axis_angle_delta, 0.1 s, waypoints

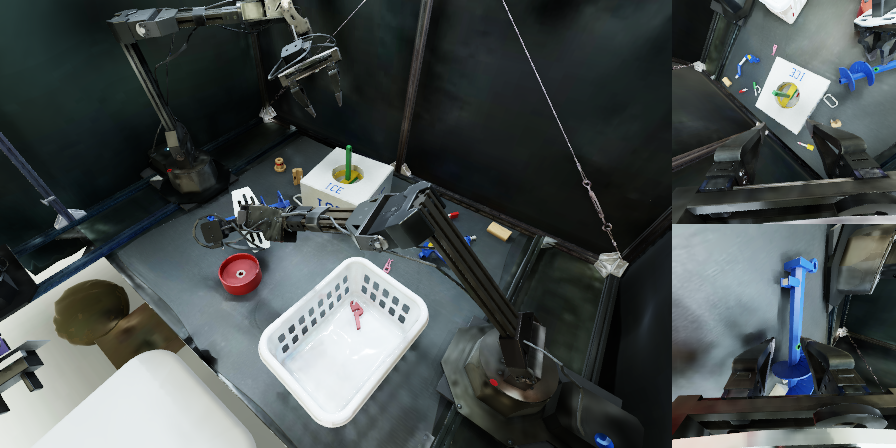R -19 189 37, 31 64 -70, 31 63 71, 36. L 228 127 274, -11 -55 -83, -58 71 -39, 61. Camera -345 -354 654, 54 42 -73, 62 -79 0

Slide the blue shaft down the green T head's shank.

right position: 0.0 0.1 0.5; rotation: 0.57 0.46 -0.68 0.9; gripper: 3.6
left position: -0.1 0.0 0.0; rotation: 0.71 0.51 -0.48 0.5; gripper: 6.1
